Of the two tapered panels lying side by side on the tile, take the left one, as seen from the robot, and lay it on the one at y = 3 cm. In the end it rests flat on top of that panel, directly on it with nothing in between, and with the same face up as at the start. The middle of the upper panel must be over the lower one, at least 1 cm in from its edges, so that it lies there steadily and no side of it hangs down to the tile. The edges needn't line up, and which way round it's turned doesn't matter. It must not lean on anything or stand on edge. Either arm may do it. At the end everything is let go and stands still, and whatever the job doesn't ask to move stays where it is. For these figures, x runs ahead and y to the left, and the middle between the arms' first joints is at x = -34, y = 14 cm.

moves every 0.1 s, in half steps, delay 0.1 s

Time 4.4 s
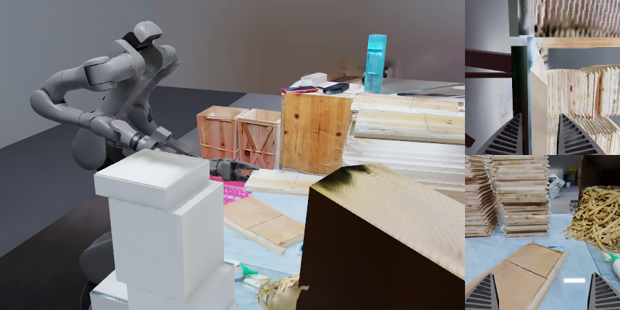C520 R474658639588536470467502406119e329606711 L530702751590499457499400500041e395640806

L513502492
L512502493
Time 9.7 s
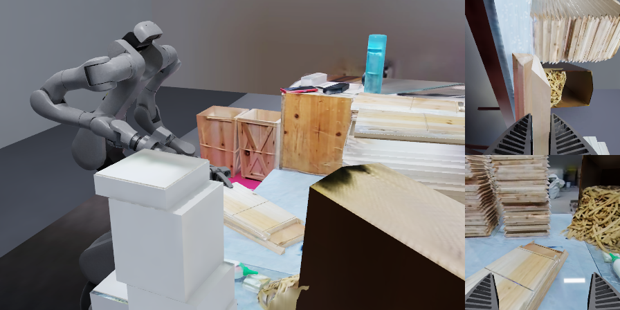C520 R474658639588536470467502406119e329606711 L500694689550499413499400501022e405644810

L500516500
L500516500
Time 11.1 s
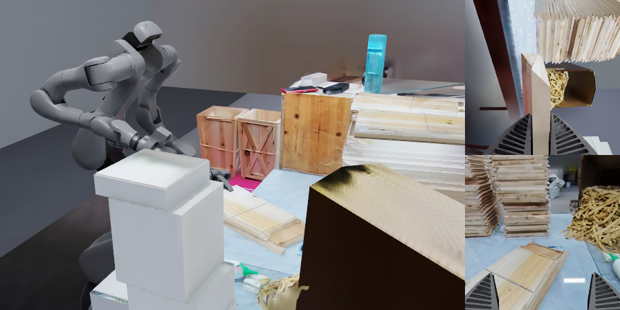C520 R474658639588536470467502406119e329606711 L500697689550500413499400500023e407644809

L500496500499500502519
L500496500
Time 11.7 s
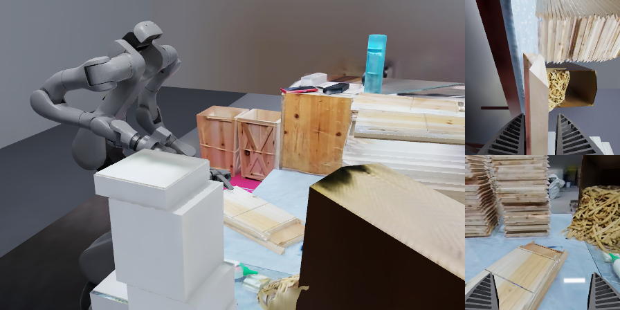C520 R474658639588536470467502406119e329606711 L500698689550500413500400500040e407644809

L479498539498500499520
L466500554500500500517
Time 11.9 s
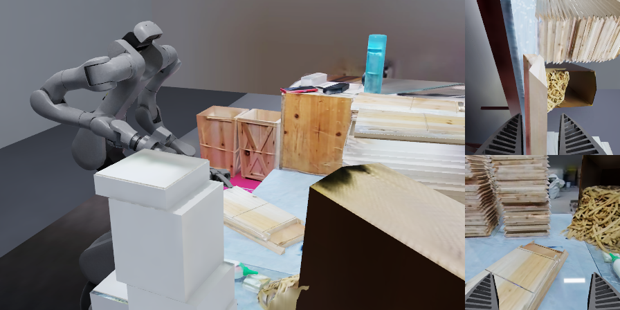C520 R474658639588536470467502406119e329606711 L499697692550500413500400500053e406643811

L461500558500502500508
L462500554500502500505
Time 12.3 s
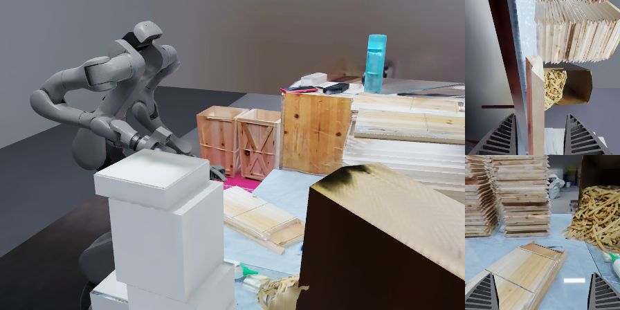C520 R474658639588536470467502406119e329606711 L493697702550499413499400500064e402639817

L482486527
L485486523
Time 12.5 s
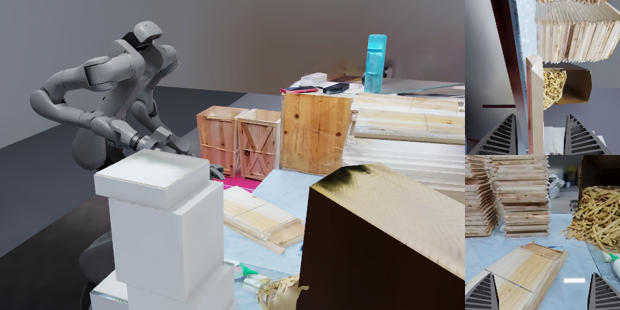C520 R474658639588536470467502406119e329606711 L491696705550499413499400500064e401637819

L485490519
L488492514
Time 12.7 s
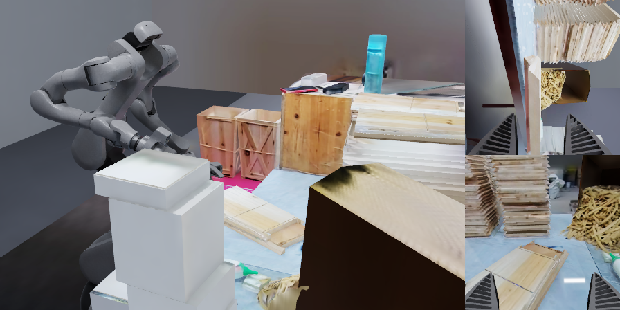C520 R474658639588536470467502406119e329606711 L490695707550499413499400500064e399635820

L491492511
L493492510
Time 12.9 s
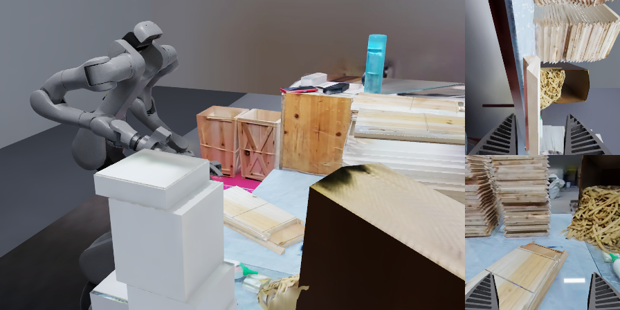C520 R474658639588536470467502406119e329606711 L489694709549499413499400500064e399634821

L493494510
L493494510
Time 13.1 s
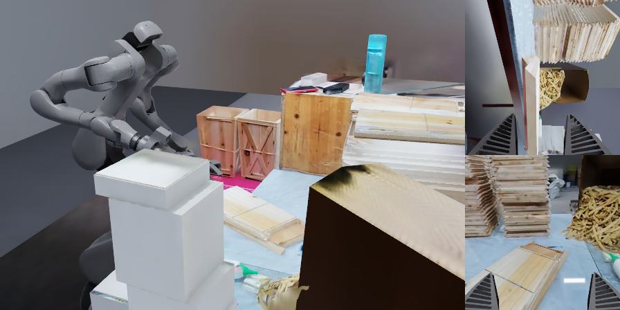C520 R474658639588536470467502406119e329606711 L488694710549499413499400500064e398634822

L493494510
L494496506
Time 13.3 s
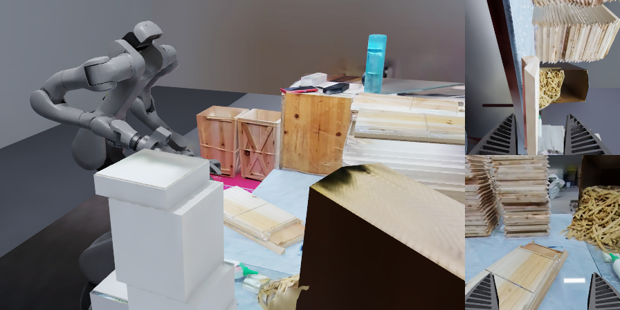C520 R474658639588536470467502406119e329606711 L488693711549500413499400500064e398633822

L496498502
hold
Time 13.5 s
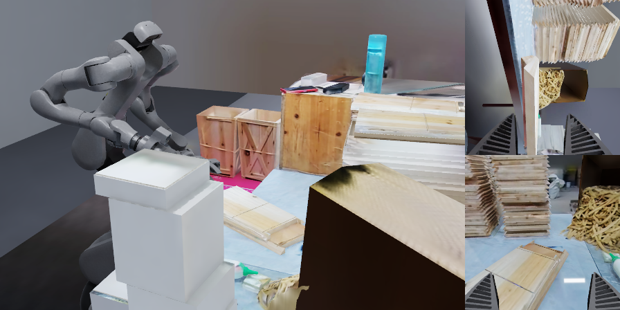C520 R474658639588536470467502406119e329606711 L487693711549500413499400500064e397632823

hold
hold
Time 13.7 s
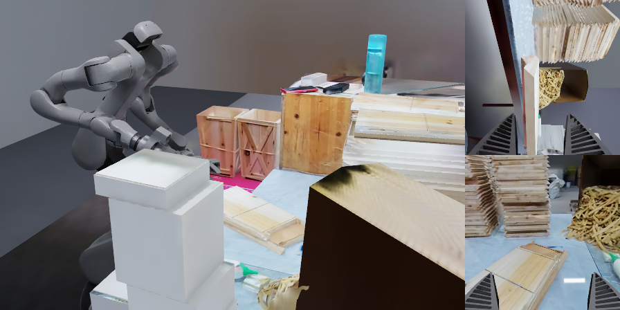C520 R474658639588536470467502406119e329606711 L487693711549500413499400500064e397632823

hold
hold
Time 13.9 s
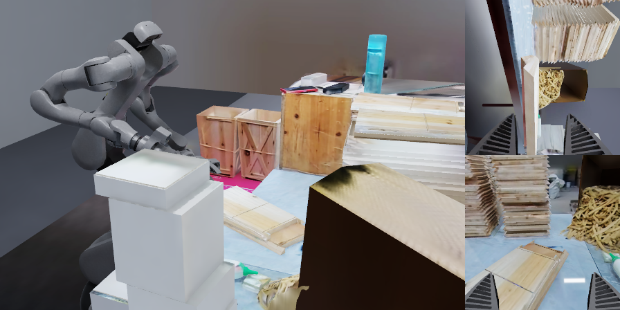C520 R474658639588536470467502406119e329606711 L487693711549499413499400500064e397632823

hold
hold
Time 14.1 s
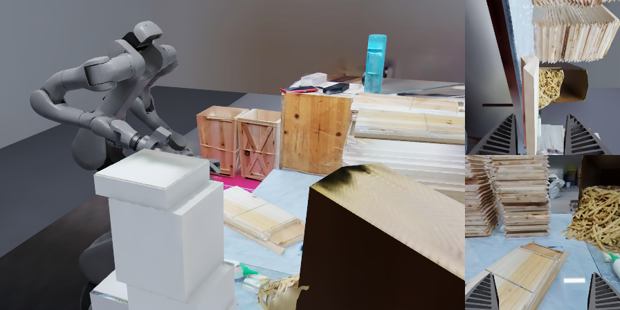C520 R474658639588536470467502406119e329606711 L487693711549499413499400500064e397632823

hold
hold
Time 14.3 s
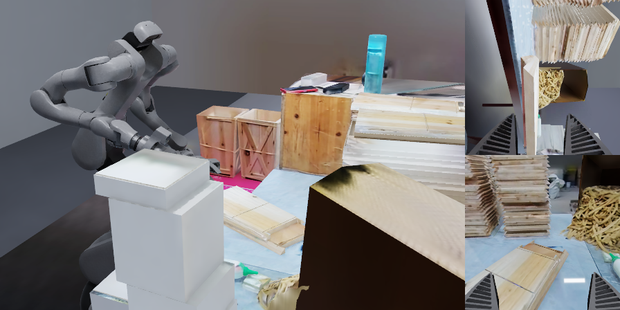C520 R474658639588536470467502406119e329606711 L487693711549499413499400500064e397632823

hold
hold
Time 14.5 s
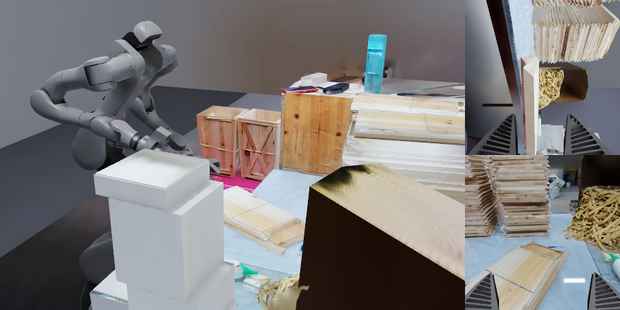C520 R474658639588536470467502406119e329606711 L487693711549499413499400500064e397632823

hold
hold
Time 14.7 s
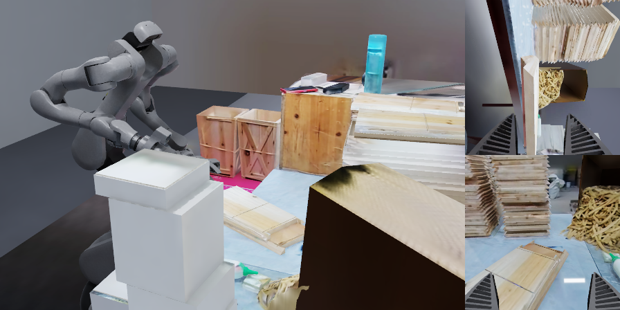C520 R474658639588536470467502406119e329606711 L487693711549499413499400500064e397632823

done
